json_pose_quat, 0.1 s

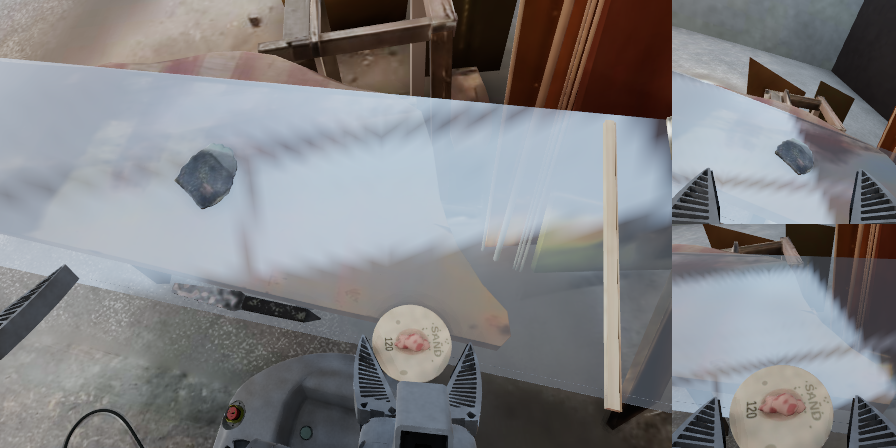R 400 -130 19, 77 10 -63, 14 -99 0, 108. L 354 265 161, 93 2 -37, 14 -94 32, 119. Camera 287 -126 544, 43 21 -88, 23 -97 -12
{"right": {"position": [0.400, -0.130, 0.019], "rotation": [0.028, -0.901, -0.061, -0.429], "gripper": 0.108}, "left": {"position": [0.354, 0.265, 0.161], "rotation": [0.092, 0.815, 0.151, 0.552], "gripper": 0.119}}

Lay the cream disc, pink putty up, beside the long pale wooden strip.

{"right": {"position": [0.401, -0.127, 0.017], "rotation": [0.032, -0.901, -0.063, -0.429]}}
